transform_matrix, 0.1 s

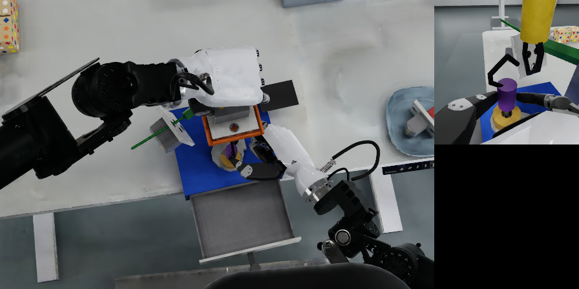R 391 -4 139, 9 96 -25, 100 -9 0, 19, tips -15 124 191, -16 171 200, -26 128 150, -48 134 144, -69 139 137. L 414 -1 303, -19 -5 -98, 19 -98 2, 51, tips 57 120 194, 59 192 202, 60 136 146, 80 139 136, 101 145 128. Camera 95 35 1181, 29 -1 -96, -5 -100 0
right matrix: 0.021 0.996 0.085 0.391 0.248 -0.088 0.965 -0.004 0.968 0.001 -0.249 0.139; gripper: 0.019; thumb: -0.015 0.124 0.191; index: -0.016 0.171 0.200; middle: -0.026 0.128 0.150; ring: -0.048 0.134 0.144; little: -0.069 0.139 0.137
left matrix: 0.964 0.188 -0.190 0.414 0.181 -0.982 -0.055 -0.001 -0.197 0.018 -0.980 0.303; gripper: 0.051; thumb: 0.057 0.120 0.194; index: 0.059 0.192 0.202; middle: 0.060 0.136 0.146; ring: 0.080 0.139 0.136; little: 0.101 0.145 0.128

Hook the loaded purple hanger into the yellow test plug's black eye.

right matrix: 0.022 0.996 0.085 0.398 0.248 -0.088 0.965 -0.003 0.969 0.000 -0.249 0.139; gripper: 0.000
left matrix: 0.962 0.185 -0.203 0.410 0.182 -0.983 -0.035 0.002 -0.206 -0.003 -0.979 0.296; gripper: 0.034
